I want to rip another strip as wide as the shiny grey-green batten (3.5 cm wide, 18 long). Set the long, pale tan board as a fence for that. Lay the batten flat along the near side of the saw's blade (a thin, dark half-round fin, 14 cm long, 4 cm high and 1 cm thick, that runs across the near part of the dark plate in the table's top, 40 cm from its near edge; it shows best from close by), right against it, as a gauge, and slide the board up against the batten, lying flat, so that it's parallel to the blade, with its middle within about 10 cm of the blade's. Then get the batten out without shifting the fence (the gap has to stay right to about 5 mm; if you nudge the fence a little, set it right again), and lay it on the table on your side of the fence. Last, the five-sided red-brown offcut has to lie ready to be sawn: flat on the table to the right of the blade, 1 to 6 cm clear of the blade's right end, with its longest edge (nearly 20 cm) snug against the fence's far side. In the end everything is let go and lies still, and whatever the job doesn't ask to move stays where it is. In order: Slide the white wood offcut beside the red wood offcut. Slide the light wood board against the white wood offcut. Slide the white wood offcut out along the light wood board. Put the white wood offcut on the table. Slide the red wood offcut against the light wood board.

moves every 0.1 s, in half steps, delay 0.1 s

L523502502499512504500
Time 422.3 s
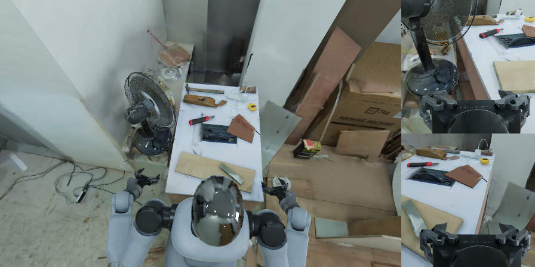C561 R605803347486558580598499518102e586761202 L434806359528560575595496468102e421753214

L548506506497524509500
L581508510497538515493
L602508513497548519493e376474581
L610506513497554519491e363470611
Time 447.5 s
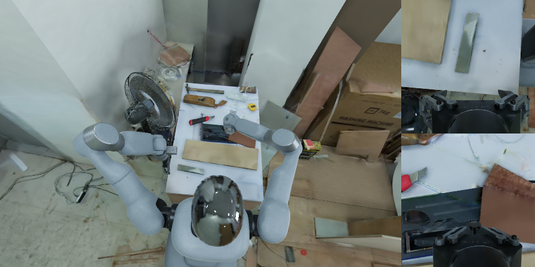C561 R552824434507595529597500475000e600706354 L460811366515599500500500400101e411660334

hold
R502518500
R502538498
R503542493e514558498
R503534493e521562492
R503524493
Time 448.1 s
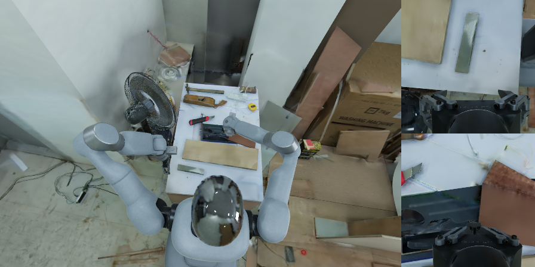C561 R553830434508595530597499476000e601712354 L460811366515599500500500400101e411660334

R509516494
R516508487e532532484
R521504478e543538476
R513504469
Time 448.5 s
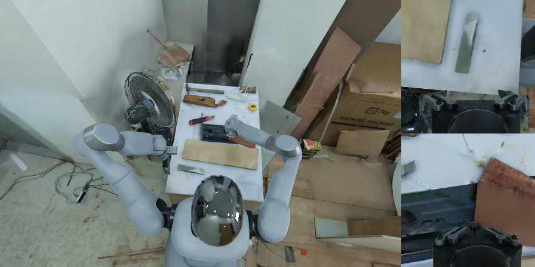C561 R557833432508595530597499475000e606718352 L460811366515599500500500400101e411660334

R511502472
R514500477
R517498479e531520478
R502482489e522522484
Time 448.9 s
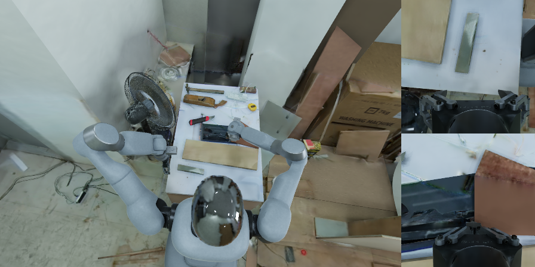C561 R560833427508595529597500475000e612720348 L460811366515599500500500400101e411660334

R483474493
R487456506500498502514
R500444514500498500507
R525458538502502500523e507506495
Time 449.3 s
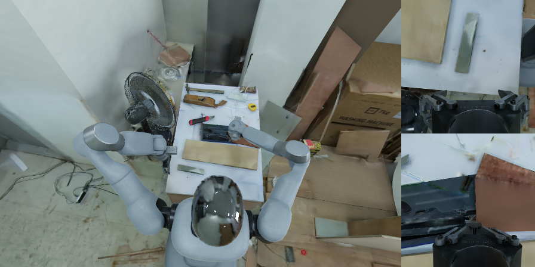C561 R560828427508596528597500475005e615722346 L460811366515599500500500400101e411660334

R541478558502502500518e501522496
R555498561500506502535
R556496567502506500526
R553496570502504500538
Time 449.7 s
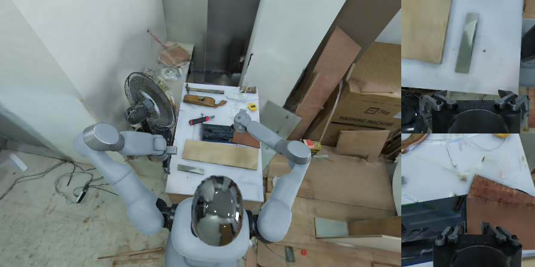C561 R569823437508595529597500474037e614723346 L460811366515599500500500400101e411660334

R549496573502504500526
R548500579502504500521
R539504584502502500510
R528508566500502500505
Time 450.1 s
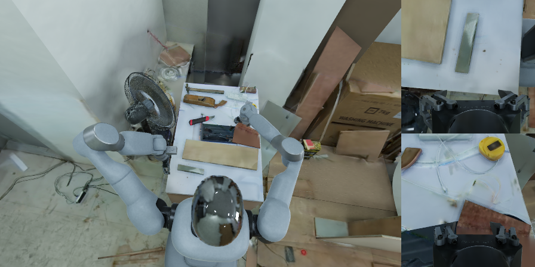C561 R578823453508595530596500473071e607723350 L460811366515599500500500400101e411660334

R518506548
R521494529501502494500
R522484519502500489500e487492504
R505494505e504506497
